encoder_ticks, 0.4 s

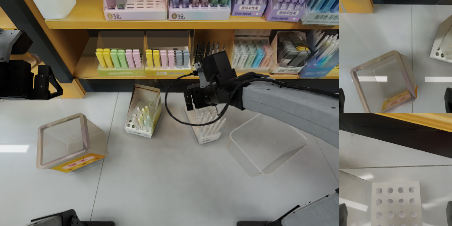R joints 26 100 70 -24 5 8, 411 -91 111, 57 17 -80, 29 -96 0, 98. L joints 14 76 98 -84 6 10, 273 320 299, 47 0 -88, 2 -100 1, 98. Camera 25 20 581, 56 0 -83, 0 -100 0
2348,3183,2846,1773,2111,2137,98,2202,2918,3158,1095,2122,2167,98

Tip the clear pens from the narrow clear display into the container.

2346,3189,2845,1783,2110,2134,98,2202,2918,3158,1095,2122,2167,98
